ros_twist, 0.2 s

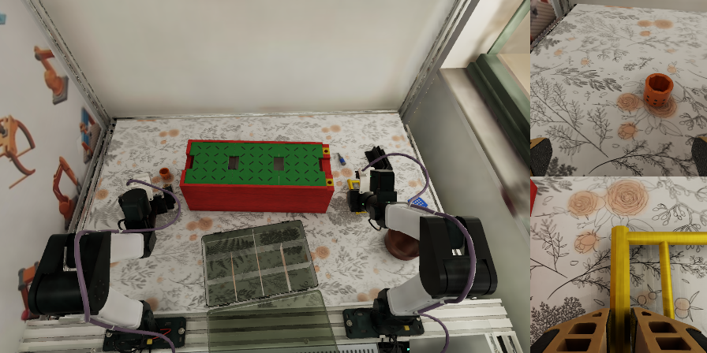R 363 -302 26, 63 7 -77, 2 -100 -8, 13. L 386 339 65, 88 19 -43, 20 -98 -1, 93. Camera -102 16 879, 54 -3 -84, -5 -100 1

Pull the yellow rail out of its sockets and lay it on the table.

right_twist: {linear: {x: 0.001, y: 0.003, z: -0.012}, angular: {x: -0.01, y: 0.02, z: 0.00}}
right_gripper: {position: 0.000}
left_twist: {linear: {x: 0.000, y: 0.000, z: 0.000}, angular: {x: 0.00, y: 0.00, z: 0.00}}
left_gripper: {position: 0.093}
